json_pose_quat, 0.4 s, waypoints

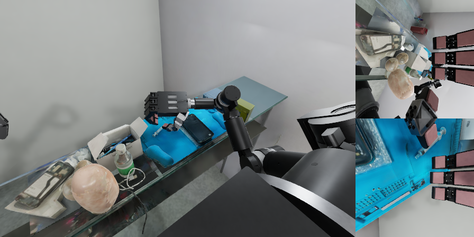R 630 -308 37, -19 79 -58, 97 24 1, 40, tips -24 93 159, -32 131 159, -38 153 136, -34 172 110. L 588 173 282, -60 -78 19, -74 62 26, 40, tips -21 -99 156, -32 -139 155, -37 -159 131, -36 -177 103. Base. Head -36 41. Camera 96 -37 595, 61 -43 -66, -58 -82 0
{"right": {"position": [0.630, -0.308, 0.037], "rotation": [0.358, -0.544, -0.703, -0.287], "gripper": 0.040, "thumb": [-0.024, 0.093, 0.159], "index": [-0.032, 0.131, 0.159], "middle": [-0.038, 0.153, 0.136], "ring": [-0.034, 0.172, 0.110]}, "left": {"position": [0.588, 0.173, 0.282], "rotation": [0.730, 0.357, -0.528, 0.247], "gripper": 0.040, "thumb": [-0.021, -0.099, 0.156], "index": [-0.032, -0.139, 0.155], "middle": [-0.037, -0.159, 0.131], "ring": [-0.036, -0.177, 0.103]}, "base": [0.000, 0.000, 0.000], "head": [-0.631, 0.722]}

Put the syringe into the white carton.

{"right": {"position": [0.633, -0.305, 0.036], "rotation": [0.356, -0.538, -0.708, -0.287], "gripper": 0.039, "thumb": [-0.025, 0.092, 0.159], "index": [-0.032, 0.130, 0.158], "middle": [-0.039, 0.152, 0.136]}, "left": {"position": [0.588, 0.174, 0.282], "gripper": 0.039, "thumb": [-0.020, -0.099, 0.156], "middle": [-0.037, -0.160, 0.131]}}
